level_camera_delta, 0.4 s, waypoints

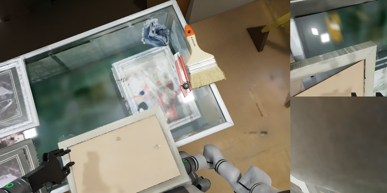R -2 733 -119, -81 -57 -16, 39 -72 57, 61. L -221 659 -50, 39 83 39, -25 -31 92, 34. Camera 755, 0 98 20, 100 0 0

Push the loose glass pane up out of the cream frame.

R500500500500500500501 L502496458520503494499
